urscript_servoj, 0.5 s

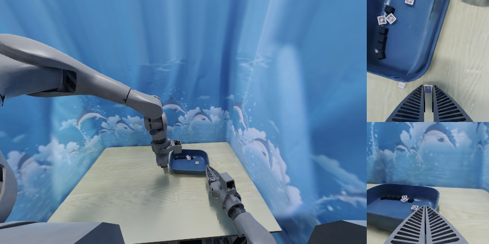R joints -123 -3 -9 -130 -6 -3 4, 270 -110 62, 94 22 -26, 23 -97 0, 0. L joints -44 35 130 -118 -93 58 -3, 254 126 53, 2 -2 -100, -97 -24 -1, 16. Base. Camera -120 24 602, 86 1 -51, 0 -100 -1
servoj([-2.1435, -0.0599, -0.1487, -2.2772, -0.1024, -0.0490, 0.0762]) # right
rq_move(255) # right
servoj([-0.7627, 0.6061, 2.2623, -2.0523, -1.6245, 1.0044, -0.0440]) # left
rq_move(221) # left
set_base([0.000, 0.000, 0.0000])

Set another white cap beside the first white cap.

servoj([-0.7347, 0.5971, 2.2690, -2.0375, -1.6133, 0.9895, -0.0329]) # left
rq_move(227) # left
set_base([0.000, 0.000, 0.0006])
